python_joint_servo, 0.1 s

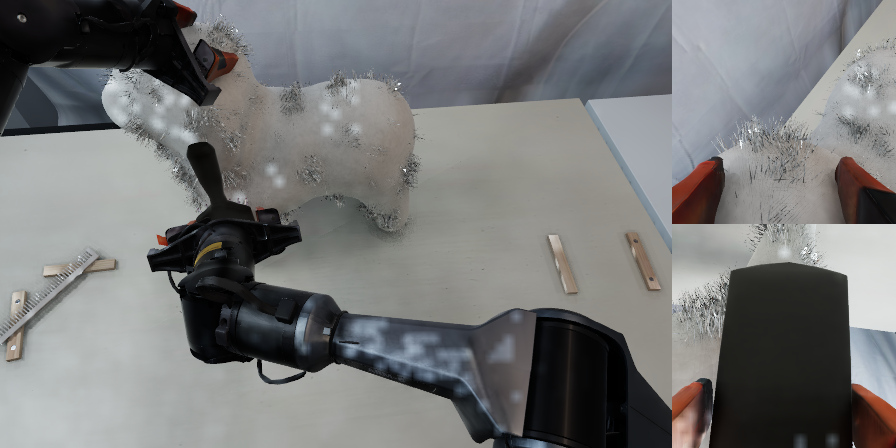R joints 64 114 -91 -57 55 -95, 348 69 198, 80 4 -60, -8 100 -5, 68. L joints -9 109 -117 -27 52 51, 479 65 369, 64 -55 -54, -75 -58 -31, 59. Camera 1 0 701, 55 -11 -83, -14 -99 3
right.servo_j([1.119, 1.981, -1.595, -0.990, 0.966, -1.663])
right.gripper.move(0.068)
left.servo_j([-0.156, 1.900, -2.035, -0.467, 0.909, 0.889])
left.gripper.move(0.059)

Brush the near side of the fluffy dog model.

right.servo_j([1.167, 2.079, -1.485, -1.269, 0.995, -1.385])
right.gripper.move(0.028)
left.servo_j([-0.155, 1.906, -2.032, -0.462, 0.933, 0.876])
left.gripper.move(0.060)
